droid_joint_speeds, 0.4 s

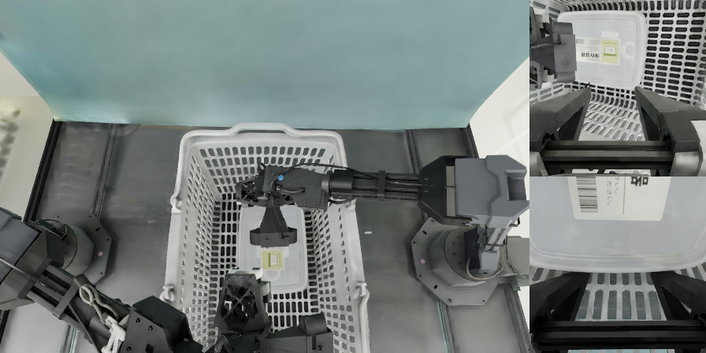R joints -12 24 -4 -13 67 -100, 135 -17 85, 21 1 -98, -5 100 0, 55. L joints -26 21 -31 30 96 -23, -115 3 277, 41 -26 -87, -91 -7 -41, 41. Camera -142 8 840, 40 -2 -92, 0 -100 2

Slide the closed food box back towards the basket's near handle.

[0.11, -0.03, 0.05, -0.01, 0.00, 0.05, 0.14, -0.22, 0.05, -0.28, 0.06, 0.10, -0.05, 0.35]
